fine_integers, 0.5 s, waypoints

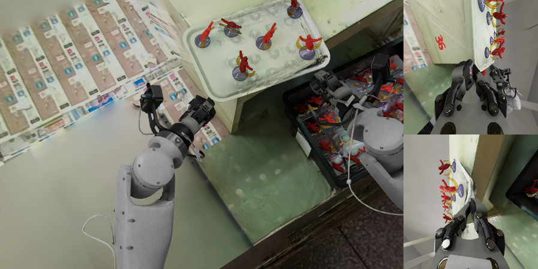R 486 -431 303, 91 -17 -39, -42 -21 -88, 0. L 566 -175 300, 39 -84 -38, -14 -46 88, 0. Camera 257 45 1173, 27 -18 -94, -54 -84 0
48575,-43106,30324,-16526,14906,-12636,0,56628,-17492,30023,19926,1086,4894,0

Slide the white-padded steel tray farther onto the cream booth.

52180,-48602,30537,-17103,13966,-12302,0,57735,-21753,30255,19913,2123,5645,0
